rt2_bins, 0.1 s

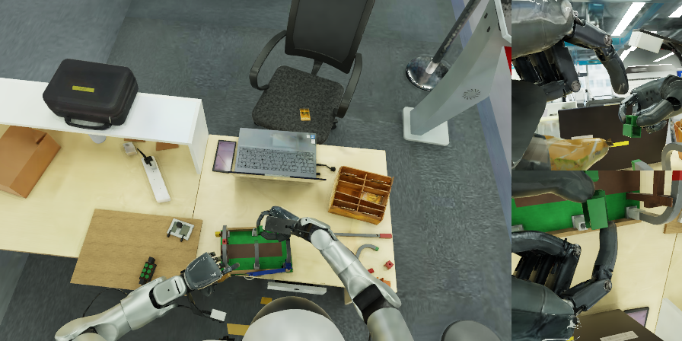R 423 32 212, -35 75 -55, 89 46 6, 21, tips 28 112 124, 18 140 134, 2 107 74, -19 110 78, -39 109 74. L 281 115 240, 46 -59 -66, -45 48 -75, 43, tips 55 -107 118, 61 -156 129, 28 -105 68, 7 -114 72, -12 -119 68. Camera 74 43 1320, 46 1 -89, 5 -100 1

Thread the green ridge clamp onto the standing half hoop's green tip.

0 130 130 122 122 128 126 255 128 128 128 128 128 128 128 128 128 128 128 128 128 128 128 123 133 123 128 136 129 149 128 128 128 128 128 128 128 128 128 128 128 128 128 128 128
